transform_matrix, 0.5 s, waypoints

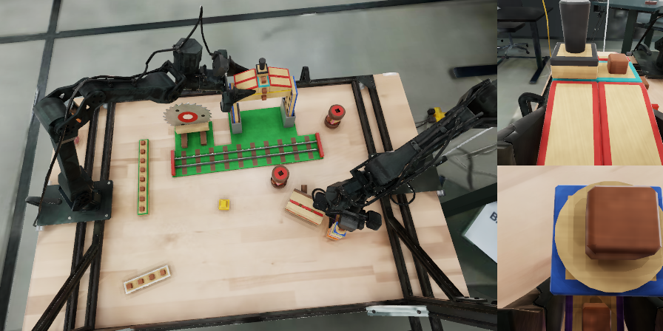R -144 -267 35, -45 23 -86, 44 90 1, 31. L 256 -51 201, 3 -97 -24, -100 -4 0, 63. Camera -261 -15 890, 36 -2 -93, -9 -100 -2
right matrix: -0.778 0.440 -0.450 -0.144 0.378 0.898 0.225 -0.267 0.503 0.005 -0.864 0.035; gripper: 0.031
left matrix: 0.012 -0.999 0.034 0.256 -0.245 -0.036 -0.969 -0.051 0.970 0.003 -0.245 0.201; gripper: 0.063

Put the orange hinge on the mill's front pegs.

right matrix: -0.780 0.440 -0.445 -0.145 0.378 0.898 0.224 -0.260 0.498 0.007 -0.867 0.117; gripper: 0.000
left gripper: 0.023
